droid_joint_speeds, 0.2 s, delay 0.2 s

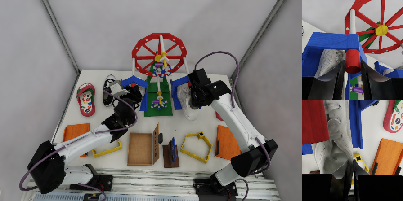R joints 25 92 98 -68 22 17, 341 -201 247, 56 -15 -81, 0 -98 18, 4. L joints -44 76 50 27 -49 -32, 375 117 300, 100 10 1, 7 -82 56, 26. Camera -127 33 931, 57 0 -82, 3 -100 3

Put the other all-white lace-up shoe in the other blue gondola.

[-0.02, 0.05, 0.00, 0.06, -0.01, -0.02, 1.00, 0.00, 0.00, 0.00, 0.00, 0.00, 0.00, 1.00]
